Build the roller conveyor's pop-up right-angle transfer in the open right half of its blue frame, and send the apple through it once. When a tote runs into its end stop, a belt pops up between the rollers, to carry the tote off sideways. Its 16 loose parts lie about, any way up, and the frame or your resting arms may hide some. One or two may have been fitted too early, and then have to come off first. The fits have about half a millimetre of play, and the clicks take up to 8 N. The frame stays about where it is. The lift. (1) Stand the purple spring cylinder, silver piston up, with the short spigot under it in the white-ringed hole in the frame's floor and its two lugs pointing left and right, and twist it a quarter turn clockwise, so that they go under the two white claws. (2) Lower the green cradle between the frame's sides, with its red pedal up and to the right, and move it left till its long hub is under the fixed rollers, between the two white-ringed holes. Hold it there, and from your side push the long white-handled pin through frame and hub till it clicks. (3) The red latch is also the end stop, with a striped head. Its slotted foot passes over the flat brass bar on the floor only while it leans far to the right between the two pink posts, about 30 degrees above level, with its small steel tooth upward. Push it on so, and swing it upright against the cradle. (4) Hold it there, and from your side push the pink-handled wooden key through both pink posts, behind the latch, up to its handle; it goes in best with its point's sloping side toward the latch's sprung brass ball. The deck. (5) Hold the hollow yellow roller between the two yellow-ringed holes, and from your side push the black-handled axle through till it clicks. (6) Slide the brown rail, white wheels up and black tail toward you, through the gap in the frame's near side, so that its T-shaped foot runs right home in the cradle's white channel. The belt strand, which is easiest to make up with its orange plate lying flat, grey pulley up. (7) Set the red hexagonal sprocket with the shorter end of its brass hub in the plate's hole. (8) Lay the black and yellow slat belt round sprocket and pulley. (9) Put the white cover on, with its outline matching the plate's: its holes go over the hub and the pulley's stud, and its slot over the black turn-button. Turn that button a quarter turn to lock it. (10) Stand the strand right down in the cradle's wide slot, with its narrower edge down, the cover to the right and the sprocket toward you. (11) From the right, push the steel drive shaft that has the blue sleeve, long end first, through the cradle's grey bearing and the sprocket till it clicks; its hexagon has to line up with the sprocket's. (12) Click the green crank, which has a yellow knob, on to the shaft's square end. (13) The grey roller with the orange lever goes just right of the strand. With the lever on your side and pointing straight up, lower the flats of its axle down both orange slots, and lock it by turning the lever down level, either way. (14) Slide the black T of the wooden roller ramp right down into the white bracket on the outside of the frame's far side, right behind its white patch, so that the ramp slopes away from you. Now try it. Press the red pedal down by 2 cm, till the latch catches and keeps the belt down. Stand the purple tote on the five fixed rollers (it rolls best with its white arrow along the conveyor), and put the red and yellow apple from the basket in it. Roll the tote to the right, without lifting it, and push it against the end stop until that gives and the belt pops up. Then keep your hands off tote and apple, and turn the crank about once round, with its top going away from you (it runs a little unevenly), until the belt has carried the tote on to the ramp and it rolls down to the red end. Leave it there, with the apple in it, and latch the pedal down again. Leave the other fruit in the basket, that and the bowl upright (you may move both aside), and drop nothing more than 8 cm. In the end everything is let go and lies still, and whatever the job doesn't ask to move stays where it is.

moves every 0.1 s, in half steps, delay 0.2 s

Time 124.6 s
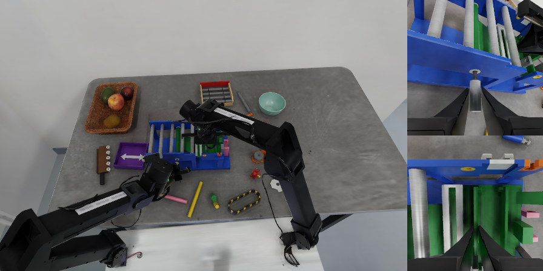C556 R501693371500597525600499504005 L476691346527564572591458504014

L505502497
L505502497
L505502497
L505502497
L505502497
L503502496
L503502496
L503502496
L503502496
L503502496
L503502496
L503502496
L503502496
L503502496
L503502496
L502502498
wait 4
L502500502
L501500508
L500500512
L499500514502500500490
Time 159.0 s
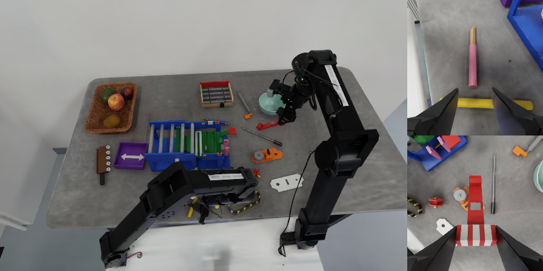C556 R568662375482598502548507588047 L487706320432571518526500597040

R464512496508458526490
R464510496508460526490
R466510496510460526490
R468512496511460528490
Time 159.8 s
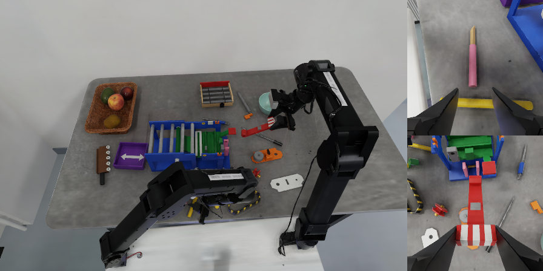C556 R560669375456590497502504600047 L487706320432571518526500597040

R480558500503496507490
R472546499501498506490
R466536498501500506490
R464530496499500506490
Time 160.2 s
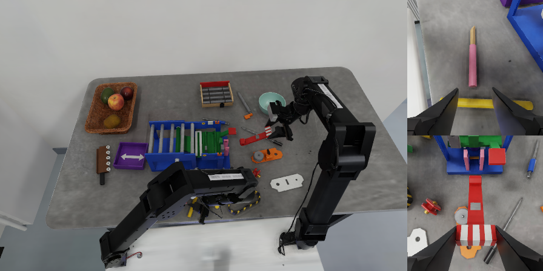C556 R560682375454589497496501600047 L487706320432571518526500597040

R470524495499500506490
R479516494499502506490
R477506494497502506490
R474500495497500506490
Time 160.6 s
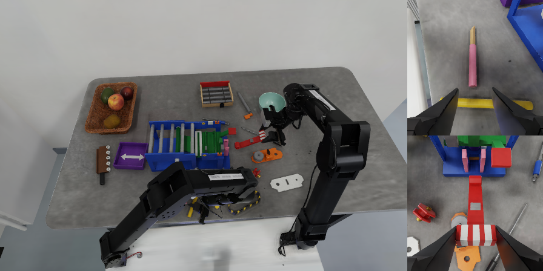C556 R555688375453588498495500600047 L487706320432571518526500597040

R473498493497500506490
R476498496
R477498494
R477498494
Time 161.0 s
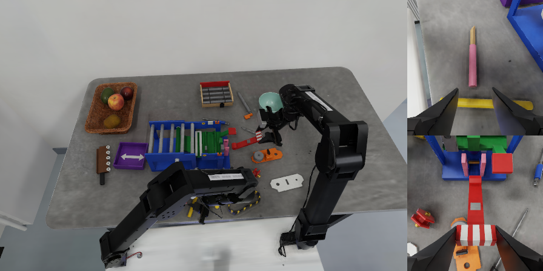C556 R552688375453588498495500600047 L487706320432571518526500597040

R481500493
R487500494
R491500494
R493500493
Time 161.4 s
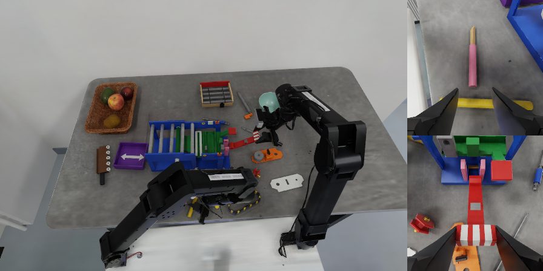C556 R550688375453588498496500600047 L487706320432571518526500597040

R493500493
R493500493
R495498495
R496498497
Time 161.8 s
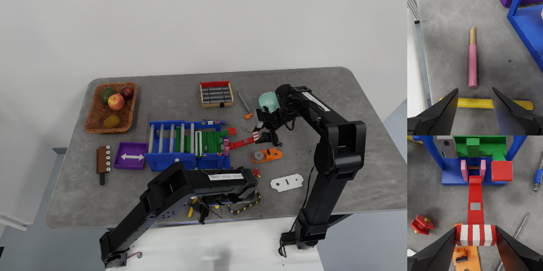C556 R550688374453588498496500600047 L487706320432571518526500597040

R497500495
hold
hold
hold
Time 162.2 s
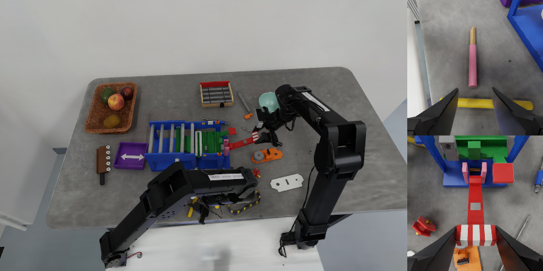C556 R549688374451587497496501600047 L487706320432571518526500597040

hold
L494514499
L486526498
L492524501
L495518503
L493516505
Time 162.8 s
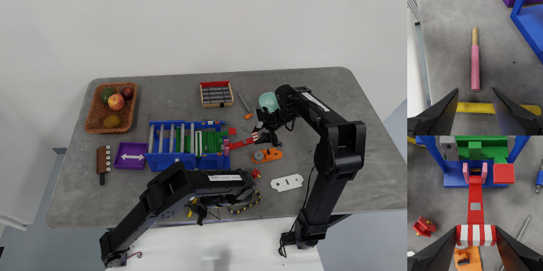C556 R549688374451587497496501600047 L485708320431570517525501597040

L489518506
L491516506
L493514505
L495512505
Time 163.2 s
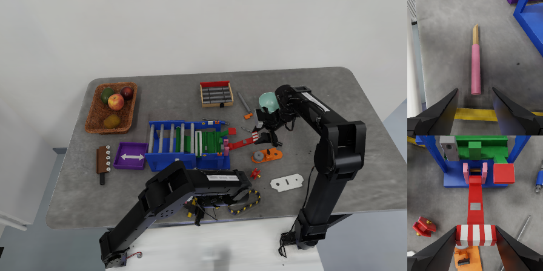C556 R549688374451587497496501600047 L483711320431570517525500597040

L495512505
L493514505
L497510504
L502506502
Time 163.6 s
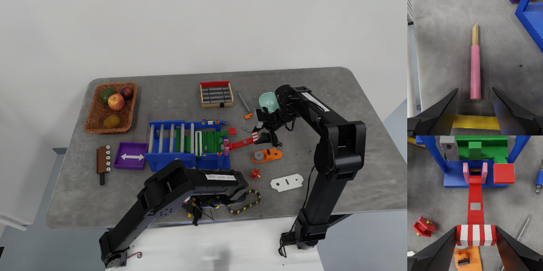C556 R549688374451587497496501600047 L481713321431570517525500597040

hold
hold
L502502500498502498460
L502502500498502498460
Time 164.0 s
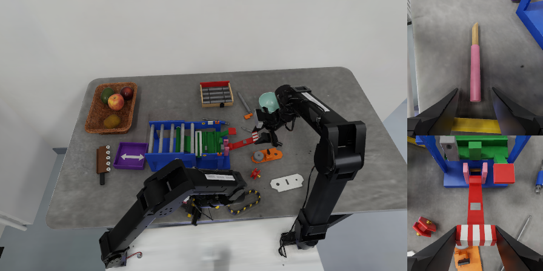C556 R549688374451587497496501600047 L480714321431570517525500597040

L502500500498502500475
L500500500500500500489
L500500500500500500489
L500500500500500500489
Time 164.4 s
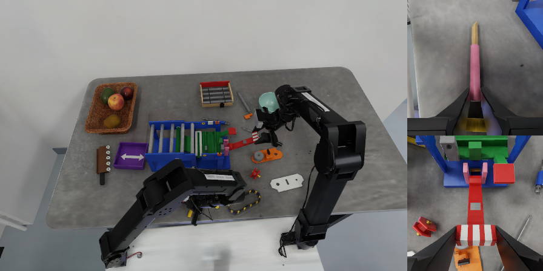C556 R549688374451587497496501600047 L481714321432571518526501597012

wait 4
R496504501
R492508501502500500490
R488510500504500501490
R488508500
R489506502504500503490
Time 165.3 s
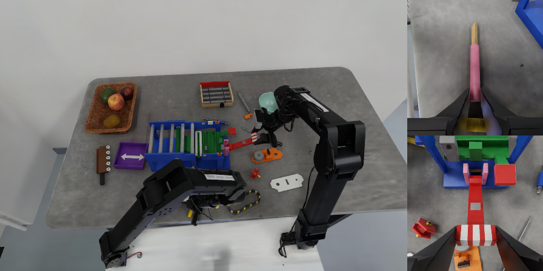C556 R548689373451587497496501600047 L481714321432571518526501597012

R494504501
hold
hold
hold
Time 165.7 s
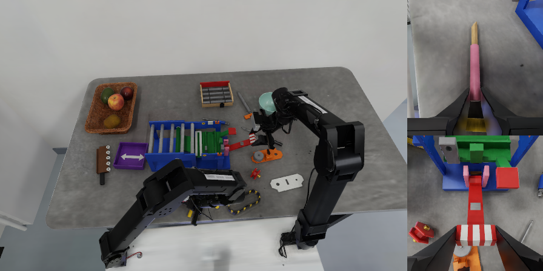C556 R546690373450587498495499600047 L481714321432571518526501597012

hold
R496502501
R492506501
R488508500
R487508502
R489508502
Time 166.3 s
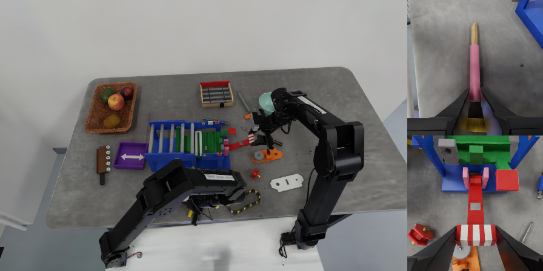C556 R545691373450587499495499600047 L481714321432571518526501597012

R490510500
R490510500
R488512500
R488512500
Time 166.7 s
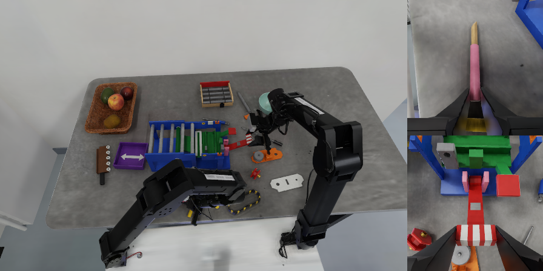C556 R543691373450587499495498600047 L481714321432571518526501597012

R486512499
R486510499
R486510499
R490508500
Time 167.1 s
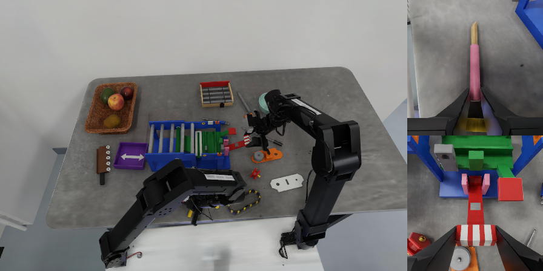C556 R541693373450587499496498600047 L481714321432571518526501597012

R496504501
R498504500
R498504500
R498504500
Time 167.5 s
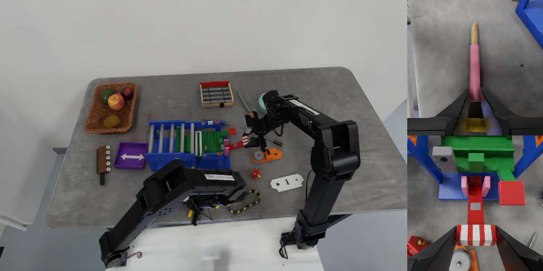C556 R540694373450587499496498600047 L481714321432571518526501597012

R498504500
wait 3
R492494499500500490490
R488488500502500480490
R486484499503500474490
R486484499503500474490
R486484499501500474490
R486484499500500476490
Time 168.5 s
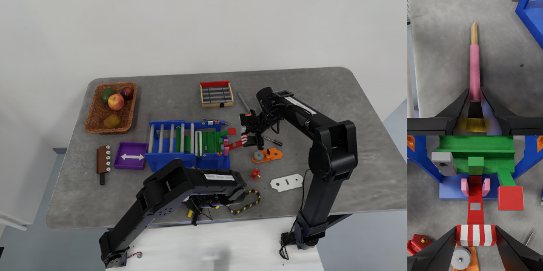C556 R538691373461592500496499600047 L481714321432571518526501597012

R480482498501502484490
R476480498499500494490
R470478499
R464474498
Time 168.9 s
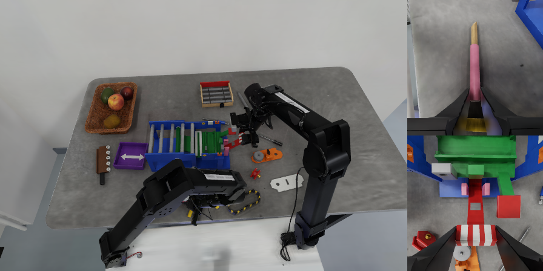C556 R536688373474597500495499600047 L481714321432571518526501597012

R454472498501500506490
R449472499503498509490
R447474499500498510490
R443472498499498514490
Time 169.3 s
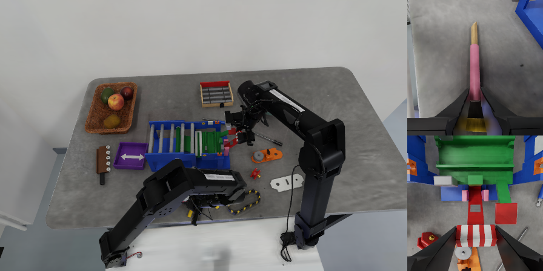C556 R533686373479598500496499600048 L481714321432571518526501597012

R442476498501498514490
R442480498501496514490
R451486499500496512490
R455488500500498512490
